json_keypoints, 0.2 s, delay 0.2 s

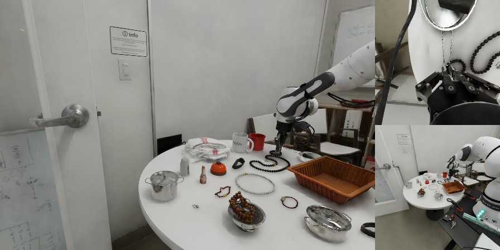R 657 -432 18, 9 -2 -100, 11 99 -1, 12. Camera 430 639 403, 61 -75 -25, -78 -63 1
{"arm": {"points": [645.7, -429.8, 137.6, 654.7, -447.9, 18.3, 658.4, -416.6, 18.0]}}

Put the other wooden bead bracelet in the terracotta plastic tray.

{"arm": {"points": [639.2, -424.1, 200.7, 648.2, -435.9, 81.2, 650.7, -416.1, 81.1]}}
